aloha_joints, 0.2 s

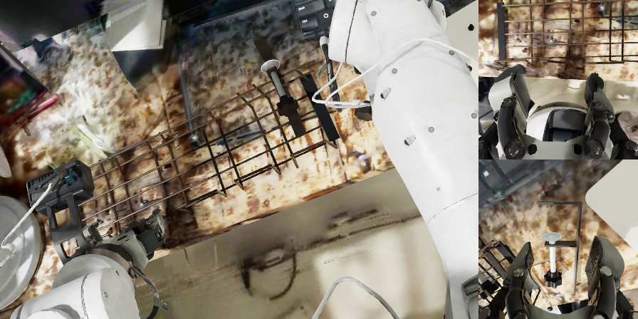R joints -54 -77 78 -68 -63 34 66, 546 -262 32, 39 1 -92, -45 -87 -20, 69. L joints 87 -90 -57 -109 101 37 -67, 400 98 101, 63 8 -77, 12 -99 0, 68. Camera 80 -238 853, 43 21 -88, -19 -93 -31
[1.518, -1.567, -1.000, -1.900, 1.769, 0.653, -1.167, 0.56, -0.951, -1.345, 1.363, -1.185, -1.091, 0.590, 1.148, 0.57]

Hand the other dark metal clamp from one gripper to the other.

[1.516, -1.566, -1.000, -1.902, 1.771, 0.653, -1.163, 0.56, -0.930, -1.365, 1.370, -1.107, -1.080, 0.564, 1.096, 0.55]
